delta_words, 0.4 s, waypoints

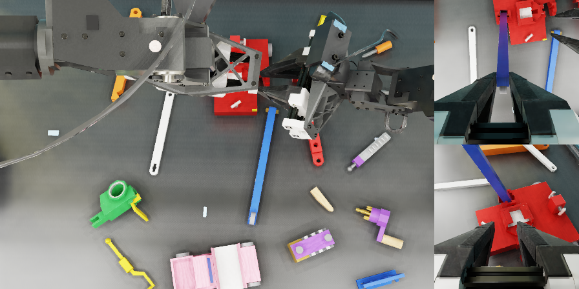R 62 689 294, -84 46 27, 31 0 95, 23. L -30 582 258, 5 95 30, 99 -1 -13, 12. Camera 780, -1 96 27, 100 1 0

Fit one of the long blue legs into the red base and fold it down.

R right 0 open 1 L left 17 down 117 near 108 tipaway 25 tipright 3 close 5
